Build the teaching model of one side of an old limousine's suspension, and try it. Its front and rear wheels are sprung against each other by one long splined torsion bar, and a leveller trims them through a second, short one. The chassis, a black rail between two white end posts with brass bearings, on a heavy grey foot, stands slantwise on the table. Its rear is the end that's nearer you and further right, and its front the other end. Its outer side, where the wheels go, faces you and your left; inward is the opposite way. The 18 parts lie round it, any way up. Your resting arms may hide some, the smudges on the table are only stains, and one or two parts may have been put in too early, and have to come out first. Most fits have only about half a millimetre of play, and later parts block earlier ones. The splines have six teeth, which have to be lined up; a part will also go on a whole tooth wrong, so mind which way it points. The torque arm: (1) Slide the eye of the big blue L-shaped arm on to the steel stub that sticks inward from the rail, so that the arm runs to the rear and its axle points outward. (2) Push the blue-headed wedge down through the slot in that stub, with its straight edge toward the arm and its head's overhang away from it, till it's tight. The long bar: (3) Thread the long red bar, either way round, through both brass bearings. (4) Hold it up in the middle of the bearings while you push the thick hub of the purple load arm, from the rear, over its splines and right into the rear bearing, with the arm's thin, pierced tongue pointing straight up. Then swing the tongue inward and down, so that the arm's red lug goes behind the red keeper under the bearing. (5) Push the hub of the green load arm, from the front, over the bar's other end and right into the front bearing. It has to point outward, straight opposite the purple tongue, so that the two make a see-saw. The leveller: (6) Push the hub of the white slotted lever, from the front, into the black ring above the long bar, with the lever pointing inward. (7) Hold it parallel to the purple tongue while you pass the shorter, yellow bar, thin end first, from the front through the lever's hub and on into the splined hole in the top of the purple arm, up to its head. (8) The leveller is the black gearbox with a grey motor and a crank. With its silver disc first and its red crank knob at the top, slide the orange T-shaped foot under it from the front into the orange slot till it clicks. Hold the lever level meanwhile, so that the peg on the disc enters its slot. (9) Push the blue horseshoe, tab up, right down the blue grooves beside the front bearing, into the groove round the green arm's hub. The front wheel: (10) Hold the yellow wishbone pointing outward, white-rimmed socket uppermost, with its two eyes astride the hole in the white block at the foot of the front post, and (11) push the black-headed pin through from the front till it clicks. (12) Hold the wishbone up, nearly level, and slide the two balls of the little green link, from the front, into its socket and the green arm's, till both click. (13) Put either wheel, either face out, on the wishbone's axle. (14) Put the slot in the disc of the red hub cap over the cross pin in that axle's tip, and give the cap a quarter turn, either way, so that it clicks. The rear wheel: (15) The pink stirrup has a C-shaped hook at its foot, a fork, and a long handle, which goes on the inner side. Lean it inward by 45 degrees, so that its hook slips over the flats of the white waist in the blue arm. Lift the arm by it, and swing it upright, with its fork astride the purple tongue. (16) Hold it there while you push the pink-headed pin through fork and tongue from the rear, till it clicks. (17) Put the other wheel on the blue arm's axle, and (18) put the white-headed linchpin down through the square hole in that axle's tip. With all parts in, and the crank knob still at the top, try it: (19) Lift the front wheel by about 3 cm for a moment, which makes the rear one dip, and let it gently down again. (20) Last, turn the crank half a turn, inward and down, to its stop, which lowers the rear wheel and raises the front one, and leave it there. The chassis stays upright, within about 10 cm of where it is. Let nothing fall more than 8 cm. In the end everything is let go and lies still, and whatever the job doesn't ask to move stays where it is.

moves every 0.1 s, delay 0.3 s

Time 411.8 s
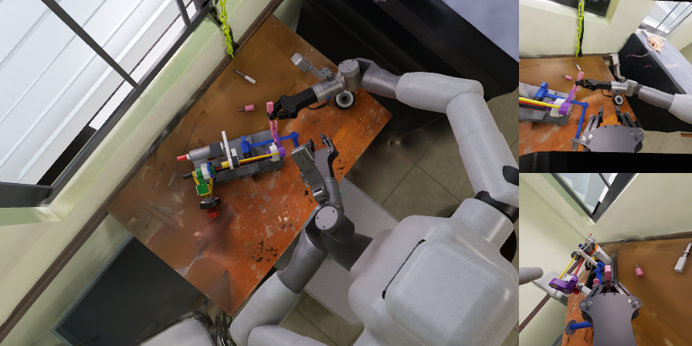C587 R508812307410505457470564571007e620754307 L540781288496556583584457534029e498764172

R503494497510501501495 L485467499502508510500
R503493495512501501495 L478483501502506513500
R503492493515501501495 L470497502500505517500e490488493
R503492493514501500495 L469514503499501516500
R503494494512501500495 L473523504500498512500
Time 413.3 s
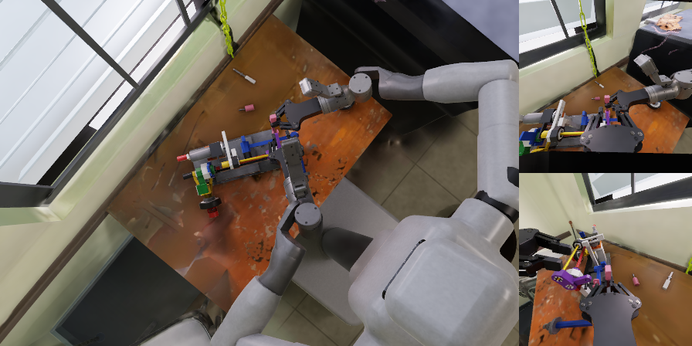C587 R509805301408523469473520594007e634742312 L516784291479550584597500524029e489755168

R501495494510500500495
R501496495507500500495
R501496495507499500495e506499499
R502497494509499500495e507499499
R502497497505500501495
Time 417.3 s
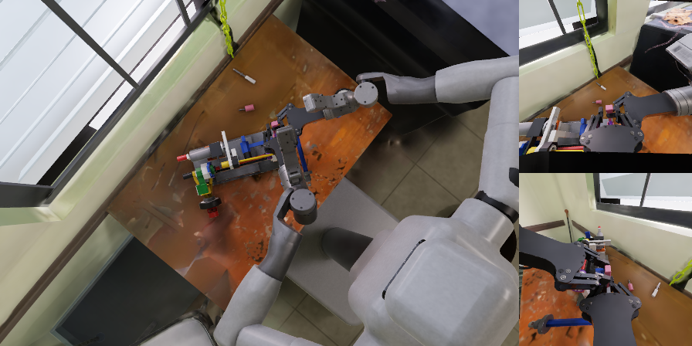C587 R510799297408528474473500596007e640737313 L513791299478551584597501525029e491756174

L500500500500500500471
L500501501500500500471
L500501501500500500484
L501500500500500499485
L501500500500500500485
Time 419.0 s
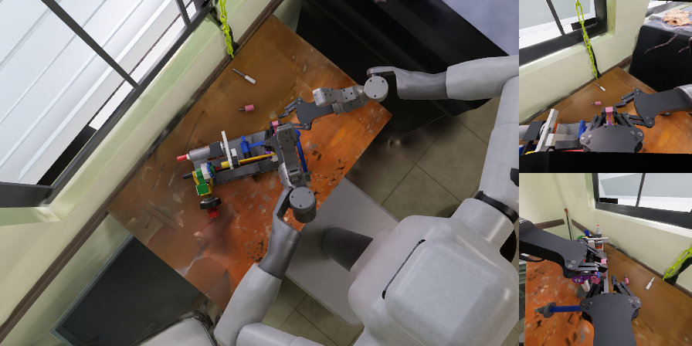C587 R516800303409532475473501596020e643734313 L513791299479550584597501524016e491756174

R492530521502501493506
R495521515502501495500
R494521515502501495500
R491526516502501494500
R491526516502501494500
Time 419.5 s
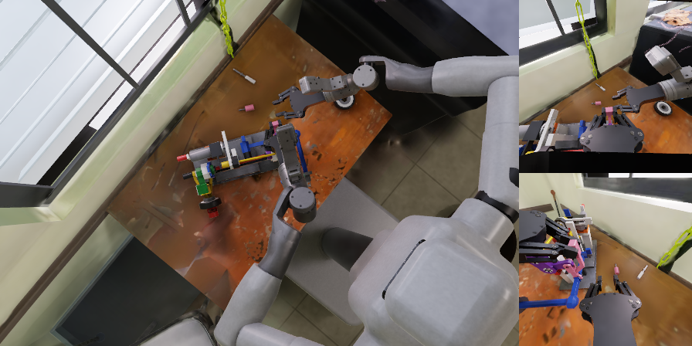C587 R513812313412541478476500597029e636739313 L513791299479550584597501524016e491756174

R493521513501501495500
R492516507501501496500
R490512501
R491510499e490511496
R494509499e493510496
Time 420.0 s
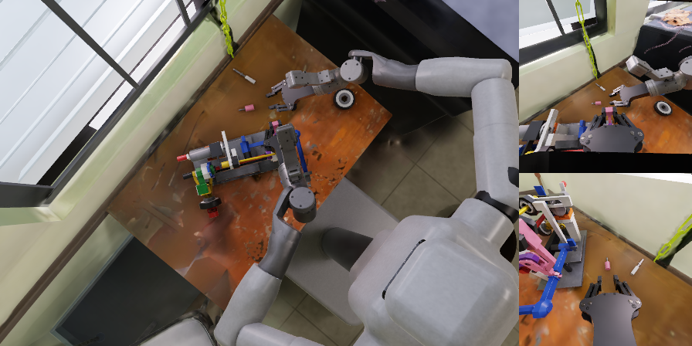C587 R508822320415549481478500598029e628743313 L513791299479550584597501524016e491756174

R495508499
R496508499
R496507499
R496507499
R496506499
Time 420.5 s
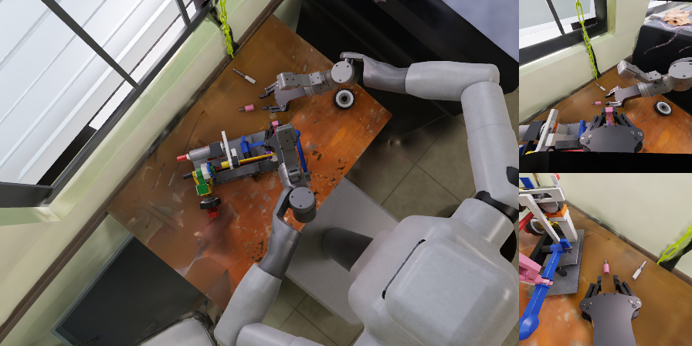C587 R504825320415549481478500598029e624746312 L513791299479550584597501524016e491756174

R499504500
R501503500
R502503500
R502503499
R501502499
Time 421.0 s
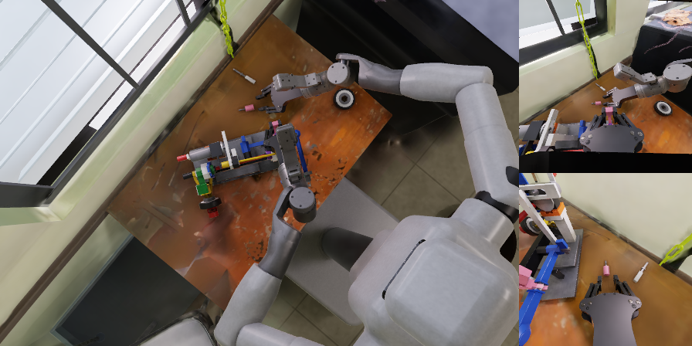C587 R502826320415549481479500598029e621748311 L513791299479550584597501524016e491756174

R501502499
R502503499
R502503499
R502503499
R502503499
R502503499
R501502499
R501502499
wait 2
R494505498500499500500
R489509496500498500500
R490506497
R492504499500499500496
R492504500
R492504499501499500500
R493504499
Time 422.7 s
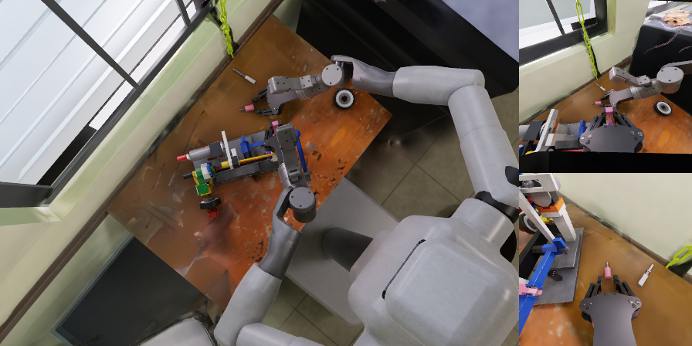C587 R499830318416550479476500597028e617750310 L513791299479550584597501524016e491756174

R495502499500499500500
R495502499
R494503500
R495503499
R499503500
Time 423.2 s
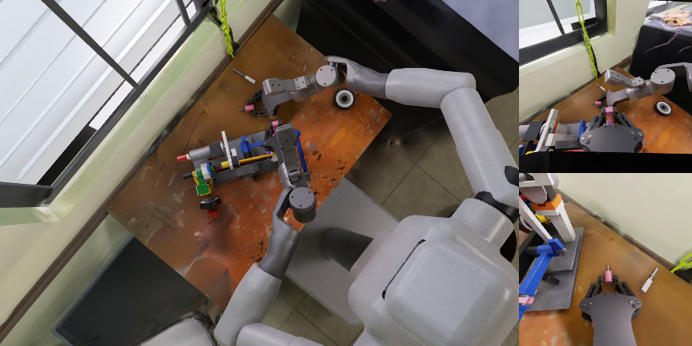C587 R495831317416550478475500597025e613751309 L513791299479550584597501524016e491756174

R501503500
R502503500500500500475
R502503500500500500475
R502503501500500499486
R501503501500500499486
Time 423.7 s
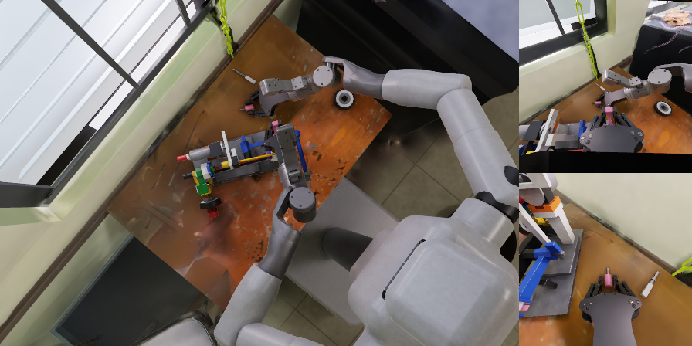C587 R494831317416549478475500597016e611752308 L513791299479550584597501524016e491756174

R501503501500500499486
R502503501
R502503501
R502503501
R502503501
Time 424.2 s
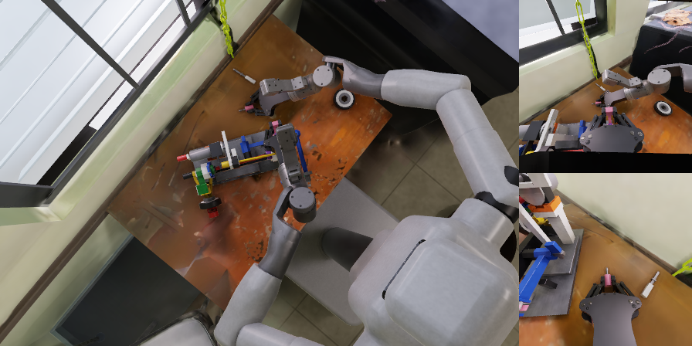C587 R494831317416549478474500597015e612751308 L513791299479550584597501524016e491756174

R502502501
R502503501
R502502500
R502502501
R502502501
R502502500
R502502500
R502502501
R502502501
R502490500
R503477500
R510471496493500499490
R518473491485500498490
R524479490483500496490
R525482489483500496490
R525483489483500496490
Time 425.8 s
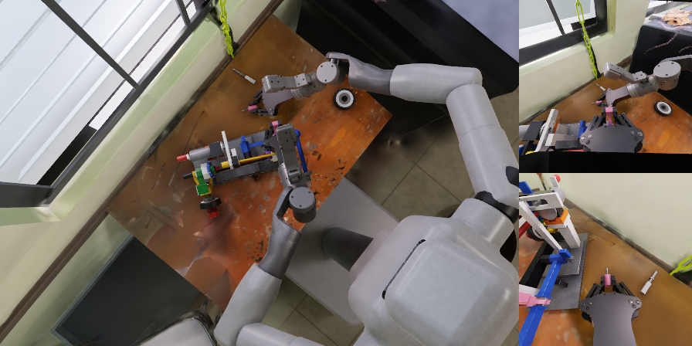C587 R499823314418549472474511596015e618748311 L513791299479550584597501524016e491756174

R525484489483500496490
R525483489483500496490
R525484489483500496490
R525484489483500496490
R526484489482500496490
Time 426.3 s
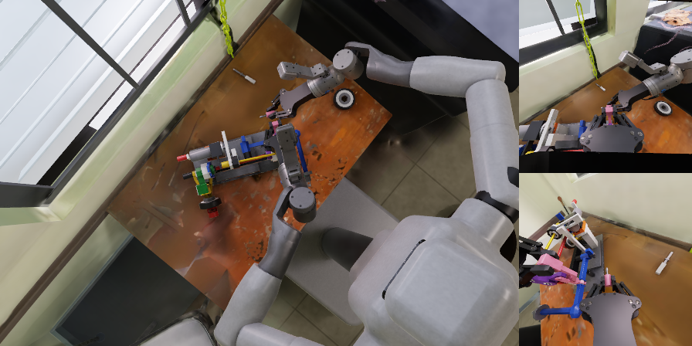C587 R512815308422545456476544587015e628743313 L513791299479550584597501524016e491756174

R526484489482500496490e518497497
R525484489483500495490e518497497
R524483489483501496490
R523485490484501496490
R516491493490500497490
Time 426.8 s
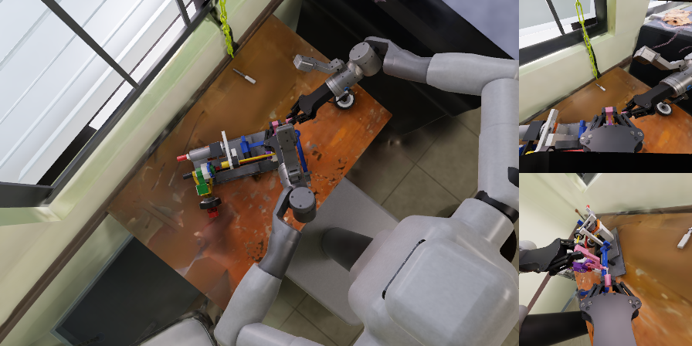C587 R525807301426534443481572567015e636740313 L513791299479550584597501524016e491756174

R503492491492500498490
R495490487489500498490
R491493489493499499490
R489497495
R490498499
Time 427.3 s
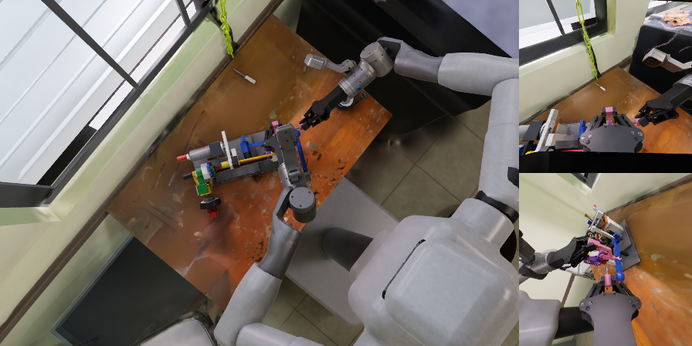C587 R531801296427525437486586550015e640739312 L513791299479550584597501524016e491756174

R491498499
R492498500
R491497500
R491497500
R494497500
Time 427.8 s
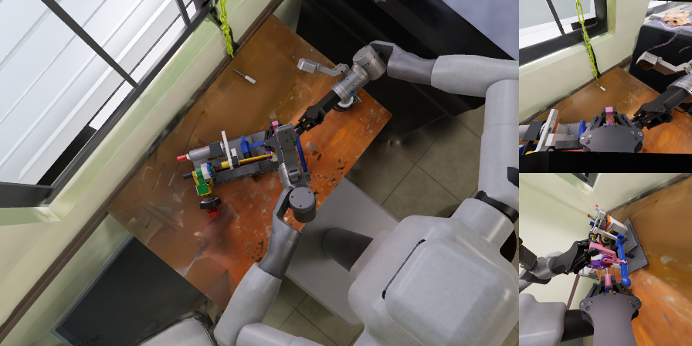C587 R527801294428524435486587548015e637741312 L513791299479550584597501524016e491756174

R497497501
R498498501
R498498501
R499498501
R499498501
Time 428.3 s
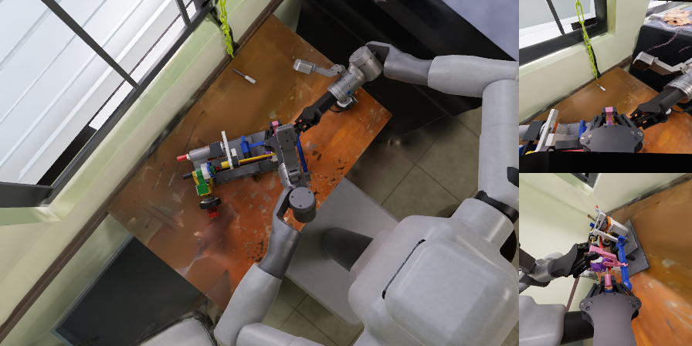C587 R525800294427524436486587548015e636741312 L513791299479550584597501524016e491756174

R499498501
R499498501
R499498501
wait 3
R498499499500501500490
R496499498500502500490
R496499497
R497500498
R497500498
R496500498
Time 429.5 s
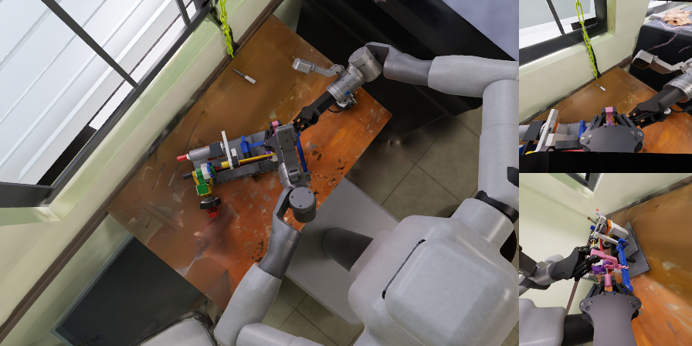C587 R523800294426524437487586549016e636741312 L513791299479550584597501524016e491756174

R496500499
R496500499
R497500499
R498500499
hold
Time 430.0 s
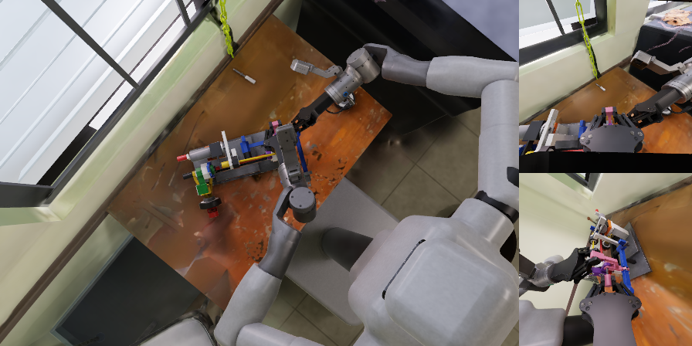C587 R522800293426524437487586548016e635742312 L513791299479550584597501524016e491756174

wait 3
R497499499
R494499498
R495499498
R495499498
R494499498
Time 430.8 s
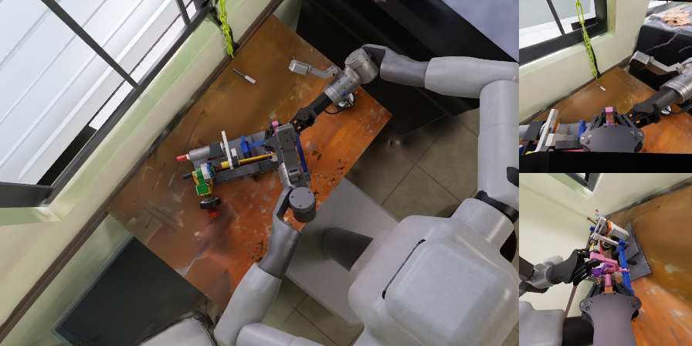C587 R521800293426524437487586549016e634742312 L513791299479550584597501524016e491756174

R495499498
R495499498
R493499497
R495499498
R498499498
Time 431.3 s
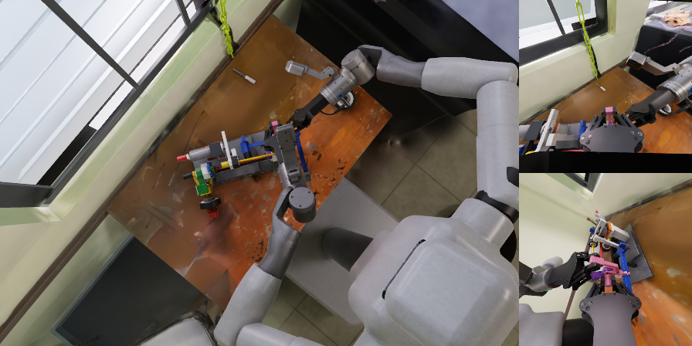C587 R518800292426524437487586549016e633743312 L513791299479550584597501524016e491756174

R499499498
R499499499
R499499499
R499498498
R499498498
R499499499
R499499499
R499498498
R499499498
R499499499
R499498499
R499499498
R499499499
R500500500
R500500500500500500516 L500500500500500500514
R500500500500500500516 L500500500500500500514
R500500500500500500513 L500500500500500500511
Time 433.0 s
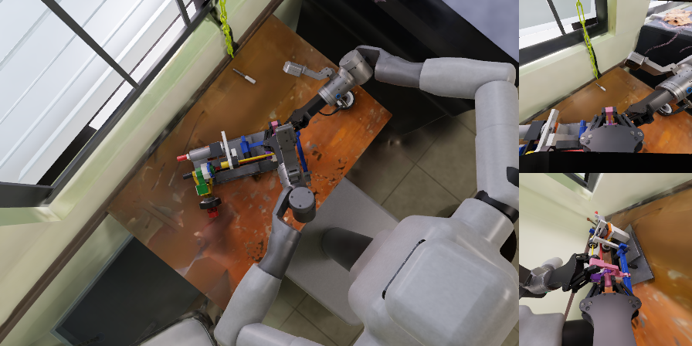C587 R518800292426524437487587548016e632744312 L513791299479550584597501524016e491756174

L497501500
L497501500
L497501500
L497501500
L497501500
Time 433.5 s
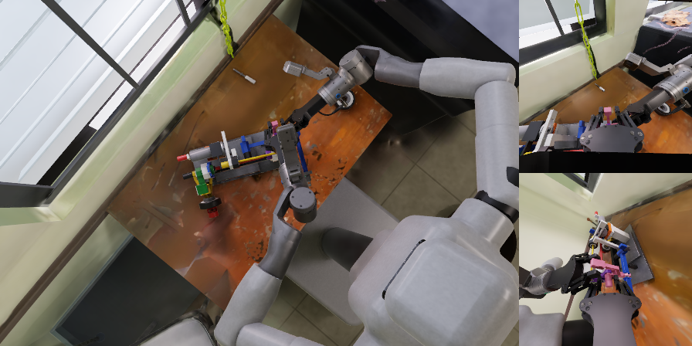C587 R517800292426524437487587548030e633743312 L513791300479550584597500524028e491756173

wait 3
R509497507 L501494490
R518494515 L504488480
R523499519504503498519 L502486471501504499500
R523503517507505498519 L498486468502507498500
R521503511506505498512 L493489471501505499500
R518507508507506497527 L492492471502508500500
R517510506509507497525 L490496468502511499500
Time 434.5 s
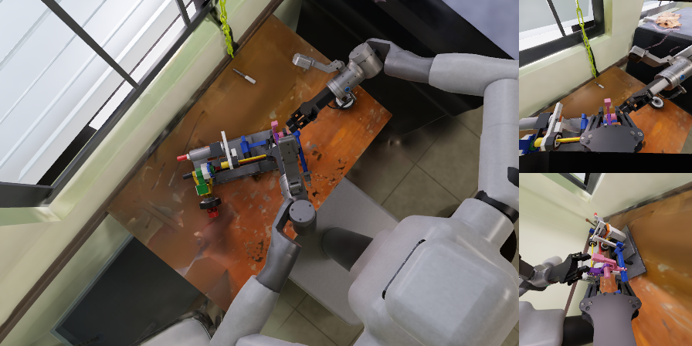C587 R525799298424527441489584553046e639739312 L514787289485550585598499518028e488752163

R517510504508507498515 L485500468501510499500
R517509504508507498500 L492511475499507502500
R517510505509508497500 L497525479497505504500e506499479
R517510504508507497500 L503530481497505502500e507503484
R517510503508507497500 L502533483497503502500
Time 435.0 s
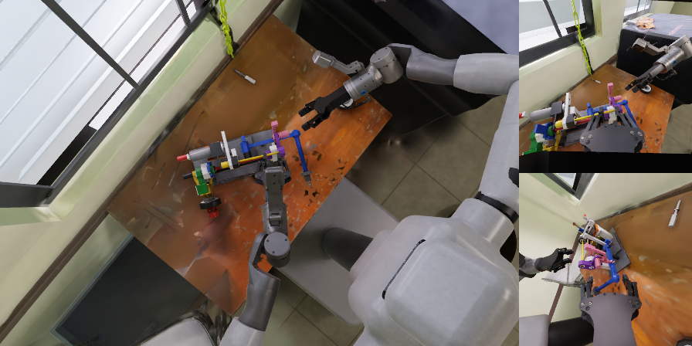C587 R533803302419538456500575566072e649731311 L509786275499548588600499502028e485744144

R517511504509507497500 L503534485496503503500
R518510503508507497500 L506536486496503503500
R518511503508507497500 L504535487496503503500
R518511503508507497500 L506536486496503502500
R518511503508507496500 L506534488497503503500
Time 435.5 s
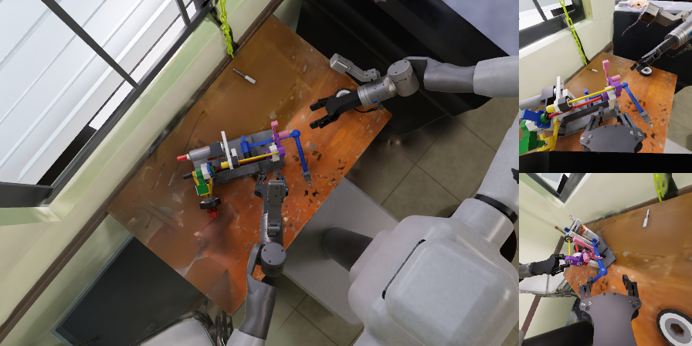C587 R540807306415547475513563577072e656724309 L511802267502553585600505494028e487745138

R521513505510508496500 L507535488496503503500
R523514506512510496500 L507535487496503503500
R516510501507506497500 L505522492498502501500
R516510500507506497500 L503509497e504506498
R521512507512510497500 Le503504498
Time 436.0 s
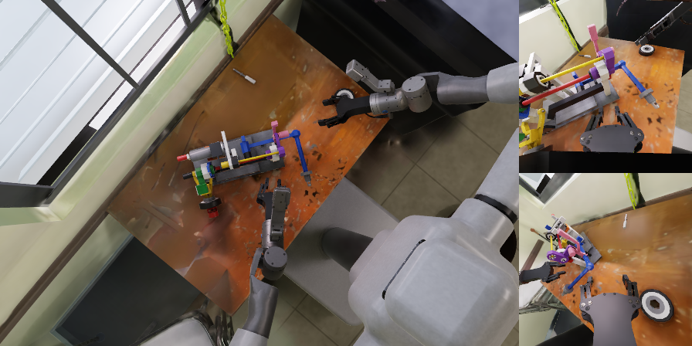C587 R549812311416554500529546584072e660719308 L513819261504558581599511488028e488747138

R526515504512510496500
R525516504512510496500
R524515505512511496500
R523515503511511496500
R515510500506506497500
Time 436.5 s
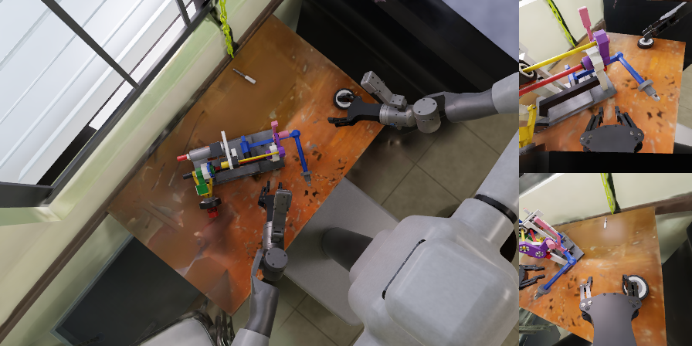C587 R559818315421555525545526585072e661718307 L514821260504559581599510487028e489749138

R512509499504504498500
R513508504507506498500
R514510502506506498500
R511508501505504498500
R509507501504503498500
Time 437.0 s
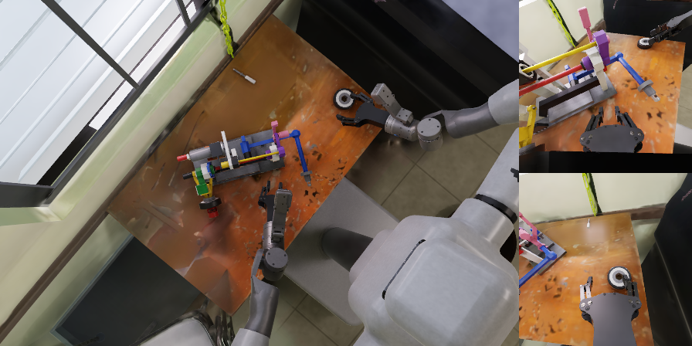C587 R566822318428553544558511581072e660723307 L514821260505559581599510487028e490749138

R508505501503503499500
R508505501503503499500
R508505502503503498500
R508505502503503498500
R506504501503502499500
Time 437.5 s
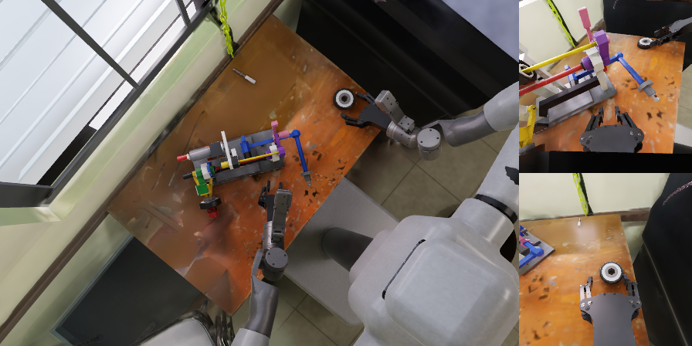C587 R570824319432551553563504577072e660728306 L514821260505559581599510487028e490749138

R503503499e503505496
R502502499
R502502499
R501502499
hold
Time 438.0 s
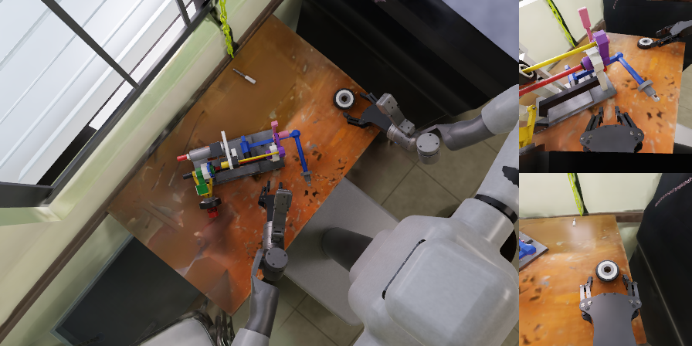C587 R572826320434550557566500575072e660730305 L514821260505559581599510487028e490749138

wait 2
R496505505500499499500
R492508508500498498500
R491507510
R494505507
R495504505
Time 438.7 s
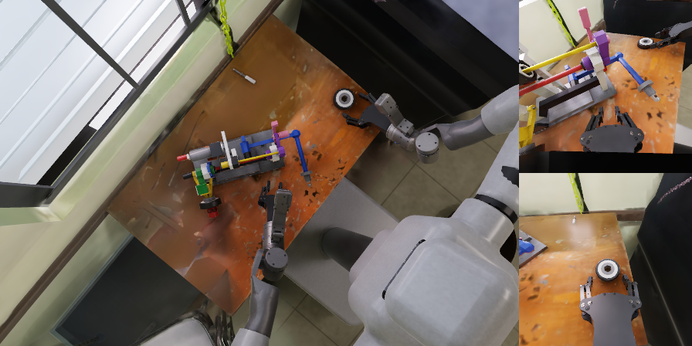C587 R571828321434551556564499577072e660731305 L514821260505559581599510487028e490749138

R495504505
R495503505
R495503505
R495504505
R495504505
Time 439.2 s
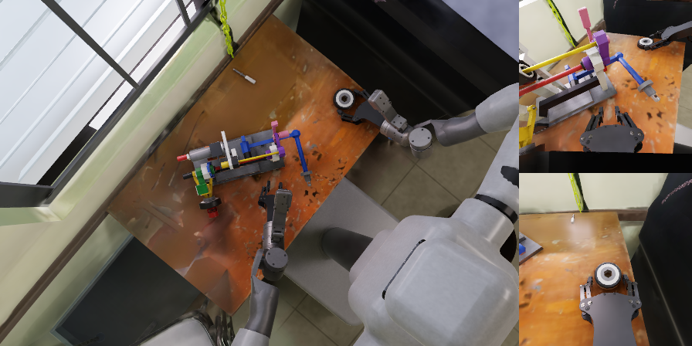C587 R568830323434551556564499577072e658734305 L514821260505559581599510487028e490749138

R497502503
R500502501
R502502501499500499460
R502502501499500499460
R503502501500500499460
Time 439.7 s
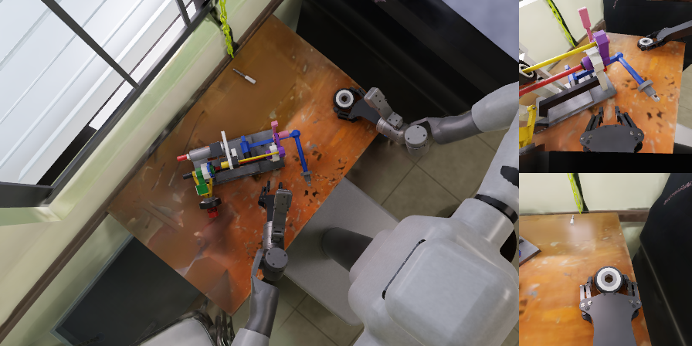C587 R566831325434550556564499577072e658735305 L514821260505559581599510487028e490749138

R503502501500500499460
R503502501500500499460
R503502501
R503502501
R503502501
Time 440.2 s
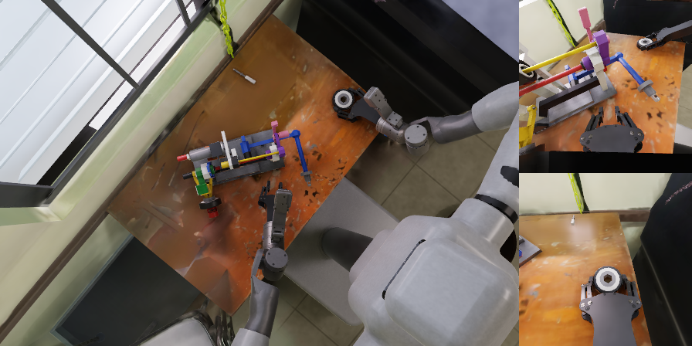C587 R566831325433550555563500577066e658734305 L514821260505559581599510487028e490749138

R503502501
R503502501
R502502500
R502502500
R502502500
R502502500
R502502500
R502502500
R502502500
R502502500
R502502500
R502488499
R502474499499500499490
R495474489492495500490
R490481480486491501490
R490485478485490501490
R491487478485490500490
R491488478485490500490
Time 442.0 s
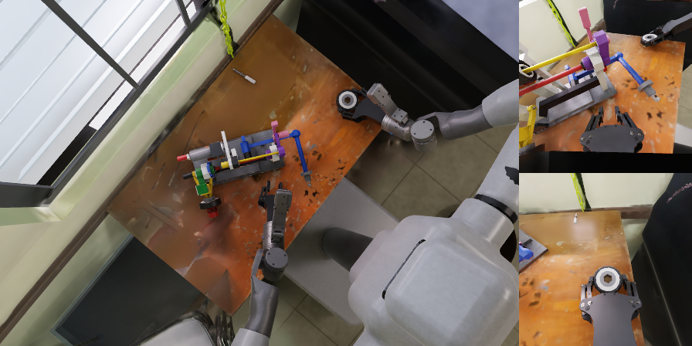C587 R567825320433559544559507581066e660724306 L514821260505559581599510487028e490749138

R490487479485490501490
R490488479485491501490
R491488479485491500490
R491488478484490500490
R490488481485490500490
